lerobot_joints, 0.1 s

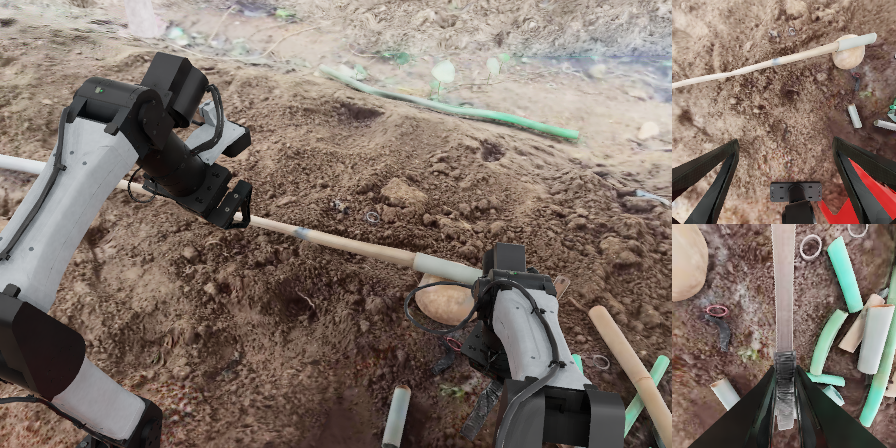R joints 26 116 92 -56 10 29, 394 -107 448, 23 -8 -97, -9 -99 6, 21. L joints 13 77 96 -84 6 11, 272 312 667, 44 0 -90, 2 -100 1, 98. Camera -135 -170 1240, 58 40 -71, 57 -82 0
{"right_j1.pos": 25.6, "right_j2.pos": 115.6, "right_j3.pos": 91.8, "right_j4.pos": -56.2, "right_j5.pos": 10.1, "right_j6.pos": 29.5, "right_grip.pos": 21, "left_j1.pos": 13.0, "left_j2.pos": 77.0, "left_j3.pos": 95.7, "left_j4.pos": -83.6, "left_j5.pos": 5.8, "left_j6.pos": 10.7, "left_grip.pos": 100}

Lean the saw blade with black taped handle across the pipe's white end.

{"right_j1.pos": 28.9, "right_j2.pos": 114.1, "right_j3.pos": 97.5, "right_j4.pos": -54.3, "right_j5.pos": 7.8, "right_j6.pos": 20.9, "right_grip.pos": 0, "left_j1.pos": 13.0, "left_j2.pos": 77.0, "left_j3.pos": 95.7, "left_j4.pos": -83.6, "left_j5.pos": 5.8, "left_j6.pos": 10.7, "left_grip.pos": 100}
